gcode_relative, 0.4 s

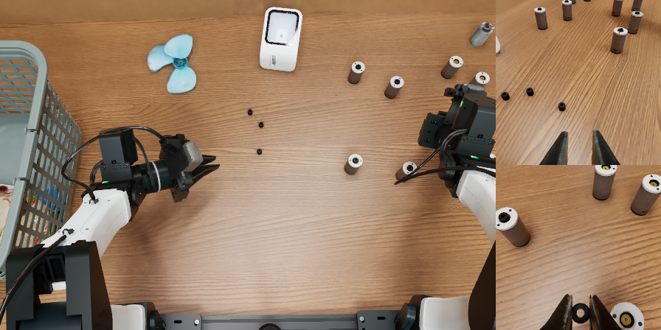R 402 -347 108, 71 -19 -68, -27 -96 0, 11. L 312 123 127, 34 -87 -37, -93 -37 2, 13. Camera 33 29 902, 33 3 -94, -1 -100 -4

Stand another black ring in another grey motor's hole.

T1 G91 G1 X-7.2 Y-20.4 Z-5.5 A-0.3 B0.1 C-2.0 S0.0
T2 G91 G1 X0.0 Y0.0 Z0.0 A0.0 B0.0 C0.0 S13.0
